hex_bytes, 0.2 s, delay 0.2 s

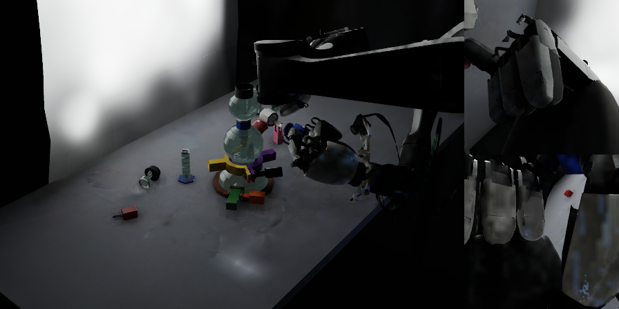R 138 594 1086, -67 24 70, 72 46 52, 15, tips 44 94 67, 45 52 72, 27 74 5, 40 74 -9, 51 73 -27. L 105 585 1178, 15 97 21, -68 -5 73, 12, tips 36 -91 66, 35 -52 68, 12 -75 5, 24 -76 -10, 38 -77 -26. Camera 737, 0 51 86, 100 0 0

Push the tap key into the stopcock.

7F8806844800800800FFF800800800800800800800800800800800800800800800800800800800800800EA2800800800800800800800800800800800800800800800
